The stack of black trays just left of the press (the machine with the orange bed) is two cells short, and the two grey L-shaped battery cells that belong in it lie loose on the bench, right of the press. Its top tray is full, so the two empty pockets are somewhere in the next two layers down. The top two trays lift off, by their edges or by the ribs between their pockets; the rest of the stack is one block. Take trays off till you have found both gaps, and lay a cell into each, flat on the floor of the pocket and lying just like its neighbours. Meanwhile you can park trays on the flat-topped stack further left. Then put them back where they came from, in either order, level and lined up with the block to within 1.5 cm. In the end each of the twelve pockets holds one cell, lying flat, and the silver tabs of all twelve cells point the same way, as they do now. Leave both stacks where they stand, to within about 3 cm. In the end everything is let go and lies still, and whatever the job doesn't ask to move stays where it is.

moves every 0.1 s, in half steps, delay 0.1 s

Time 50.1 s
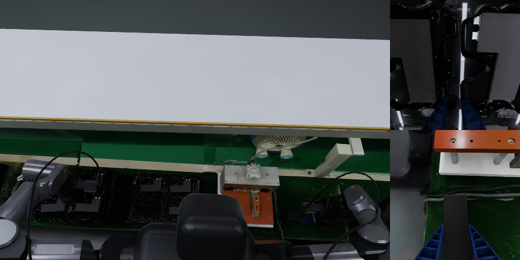C565 R620810289450586492496507600031e629706252 L385788309500600499499499400017e386685254

R433406512495494503500
R427410513495494503500
R419418511495496503500
R415420511495496503500
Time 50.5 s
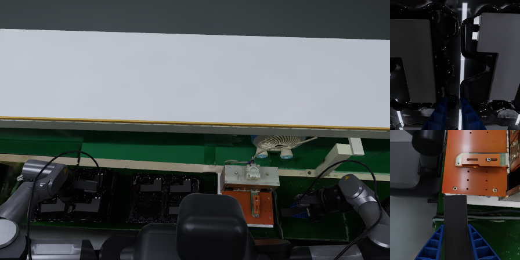C565 R606792291449585486494512599031e627692251 L385788309500600499499499400017e386685254

R413424510495494503500
R411426510497494504500
R411430510497494504500
R410430508497496504500
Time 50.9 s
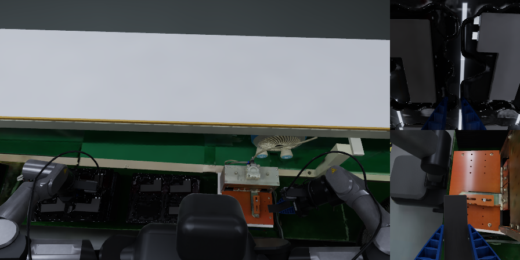C565 R588777292447583482492517598031e626684250 L385788309500600499499499400017e386685254

R408432507497494504500
R406432507497494504500
R406434507497494504500
R406434505497494504500
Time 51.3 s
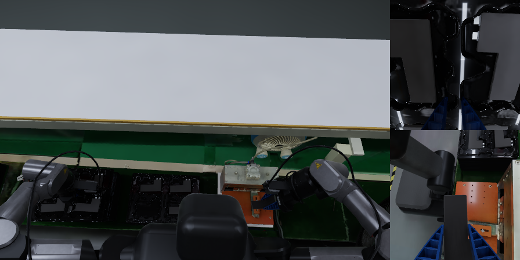C565 R569763293446581478491521597031e625685251 L385788309500600499499499400017e386685254

R404434507499494504500
R404434507499492504500
R420444505501492504500
R436454506503494505500
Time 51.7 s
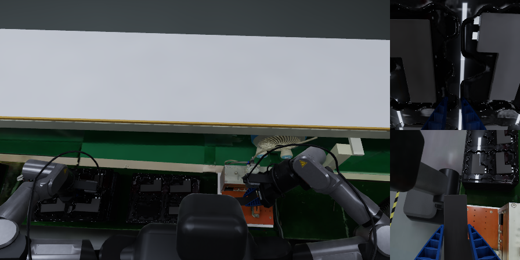C565 R550751294445579474489524596031e626694260 L385788309500600499499499400017e386685254

R467476503
R490492500
hold
hold
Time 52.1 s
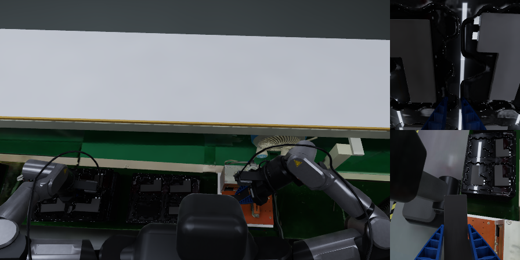C565 R544747295444578474487523596031e625698266 L385788309500600499499499400017e386685254

R498502502e499504506
R490512513498504500500e495514515
R477524527496510499500e491526529
R461536540496514499500e485538544
R445546550494516499500e477546557
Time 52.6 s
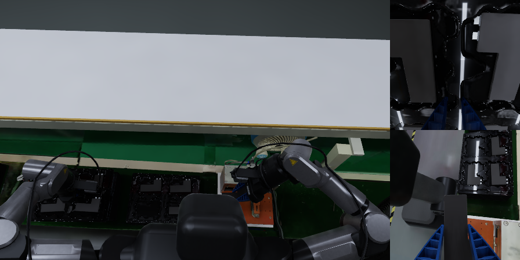C565 R541751299444579475492525597031e624702270 L385788309500600499499499400017e386685254

R429556553492518499500e465550567
R413566551494518497500e451554575
R396572544495516495500e438554581
R381578534495512495500e422548585
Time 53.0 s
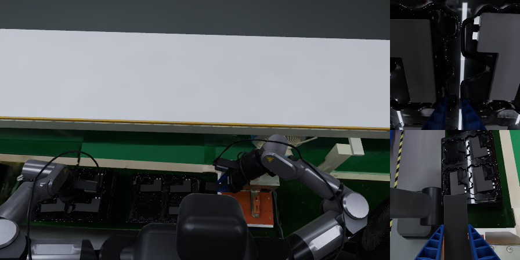C565 R525764310443579480507529596031e615712284 L385788309500600499499499400017e386685254

R371580524497510491500e405542584
R365582509502508488500e392534580
R361580494508502489500e383524572
R364578478510498489500e375516561
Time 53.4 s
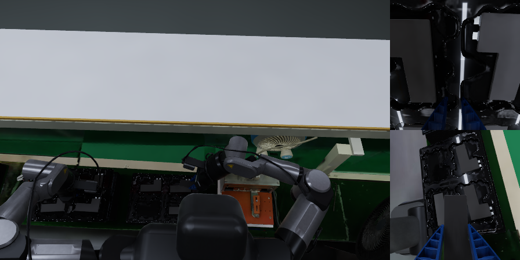C565 R499781315447583486518528594031e595721300 L385788309500600499499499400017e386685254

R370574467514494490500e371510548
R381570459517490493500e373504534
R395564451519488495500e379498521
R407558447519488495500e387494510
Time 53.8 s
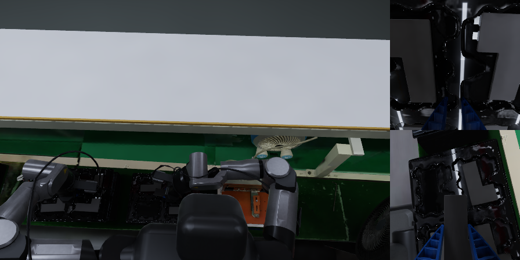C565 R472797309452587494517516597031e570723309 L385788309500600499499499400017e386685254

R423550447519486497500e396494502
R439544452516484499500e414494496
R454536460514486498500e430494493
R468526471510490500500e449494492
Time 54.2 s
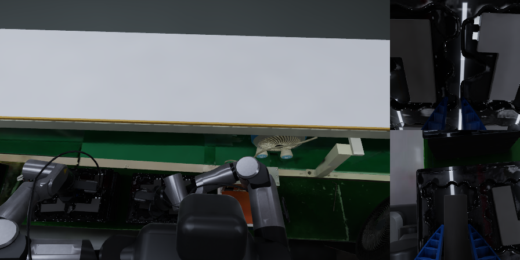C565 R457807298453588500508504600031e551722310 L385788309500600499499499400017e386685254

R483514481506492501500e472496496
R495506495e490498498
hold
hold
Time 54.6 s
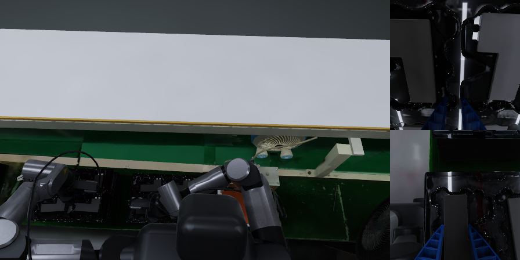C565 R454809295453588501503500600031e545721309 L385788309500600499499499400017e386685254

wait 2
R498502502
R500504502
R500506500
R500508500500502500500
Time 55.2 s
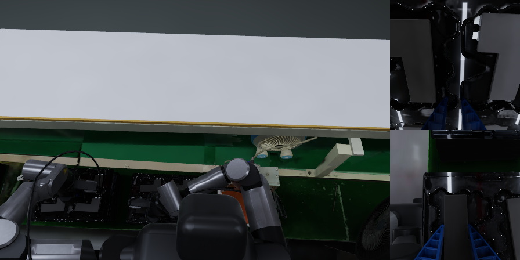C565 R454810295453588502503500600031e545722309 L385788309500600499499499400017e386685254

R500508498
R502508498
R502508500
R502508500
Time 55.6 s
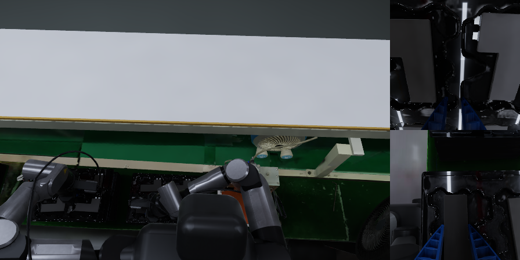C565 R454811296453588502504500600031e545723309 L385788309500600499499499400017e386685254

R500506498
R500508498e505518497
R500508498e505520495
R500506498
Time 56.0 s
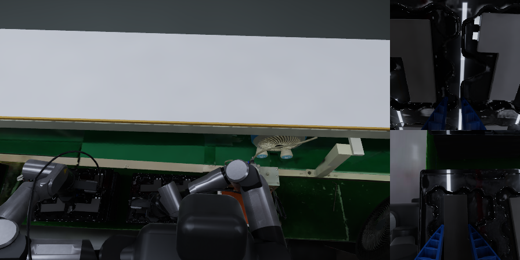C565 R454813296453588502504499600031e545724308 L385788309500600499499499400017e386685254

R500504500
R500506500
R500506498
R500506498
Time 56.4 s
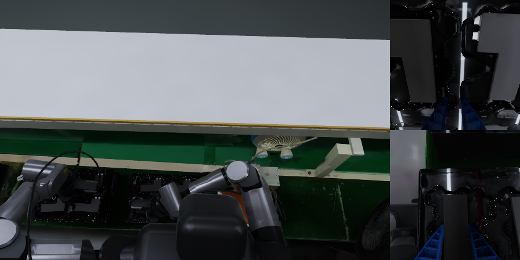C565 R454813296453588502504500600031e545726308 L385788309500600499499499400017e386685254

R500508498
R500506498
hold
hold
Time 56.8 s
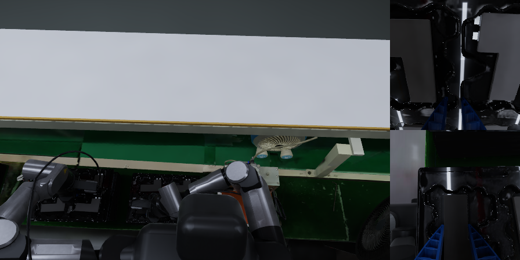C565 R454814296453588502504500600031e545726308 L385788309500600499499499400017e386685254

hold
hold
R500502500500500500514
R500500500500500500508
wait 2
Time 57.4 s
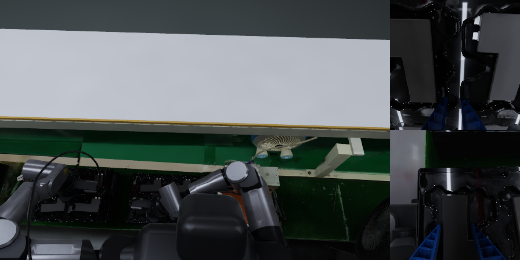C565 R454814296453588502504500600040e545726308 L385788309500600499499499400017e386685254

hold
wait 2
R514474502
R525448506
R552432518500500502500
